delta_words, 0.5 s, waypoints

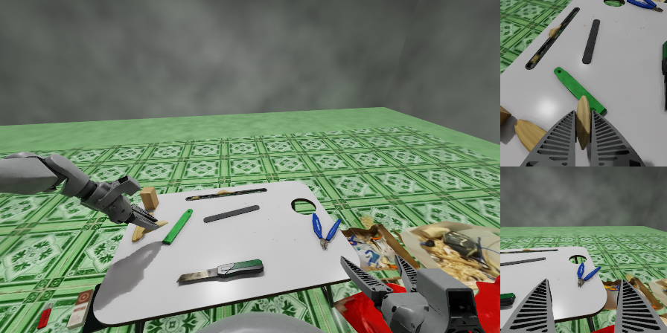R 287 438 305, 0 34 94, 100 -3 1, 119. L -357 555 539, 45 84 29, 53 0 -85, 25. Base. Camera 634, 0 50 87, 100 0 0

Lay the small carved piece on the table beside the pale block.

R right 0 close 1 L left 7 up 7 away 94 tipaway 5 ccw 32 tipright 4 close 5 B500500500
